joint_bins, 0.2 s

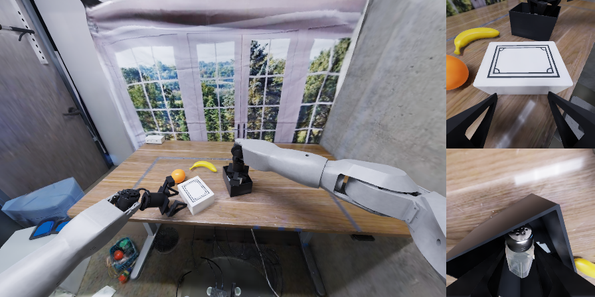R joints -81 -21 91 68 14 27 80, 713 -16 43, 7 -1 -100, 26 96 0, 46. L joints 14 59 -23 -104 41 31 34, 593 256 45, 49 -67 -56, -80 -60 1, 89. Torso joints -345. Base. Camera 153 62 574, 86 0 -51, 0 -100 0

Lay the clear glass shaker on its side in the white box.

130 129 128 126 130 128 128 111 128 128 128 128 128 128 128 253 128 128 128 128
